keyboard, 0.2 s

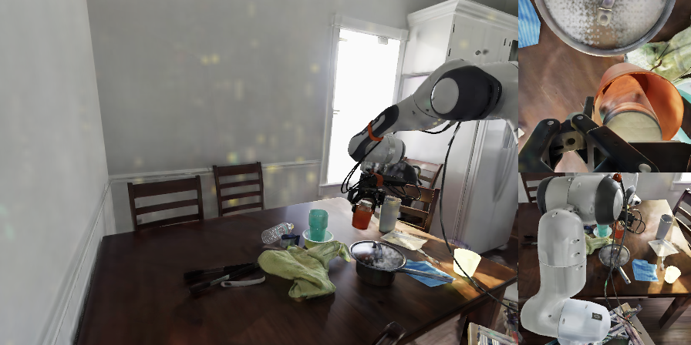R 431 384 967, -7 100 1, -100 -7 -6, 77. Camera 592, 1 23 97, 100 -2 0

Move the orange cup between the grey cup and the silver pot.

> d37 f16 w29 e3 l1 x40
